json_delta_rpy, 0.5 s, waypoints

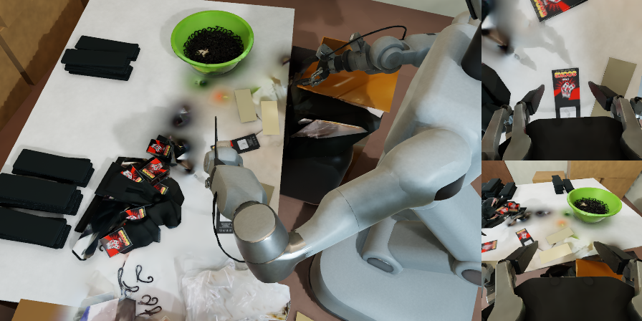R 419 -208 234, 80 13 -59, 17 -99 1, 100. L 461 218 42, 10 -17 -98, -88 -48 -1, 82. Camera 151 695 1192, 24 -45 -86, -87 -49 1

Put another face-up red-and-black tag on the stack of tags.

{"left": {"position": {"x": -0.6, "y": -1.2, "z": -38.7}, "rotation": {"roll": 0.0, "pitch": 0.1, "yaw": 0.1}}}
